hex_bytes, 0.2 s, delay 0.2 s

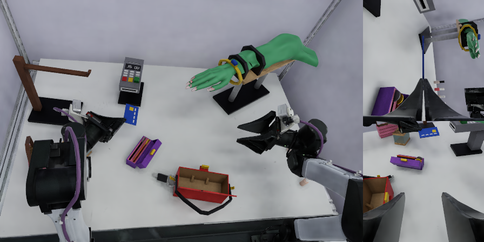R 318 654 456, -98 -3 20, 20 1 98, 50. L -69 735 515, 42 8 90, 29 -96 -5, 2. Camera 859, 15 80 58, 98 -18 0

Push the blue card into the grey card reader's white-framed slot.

8008008008008008006E88467EA85F7EA846729FFF
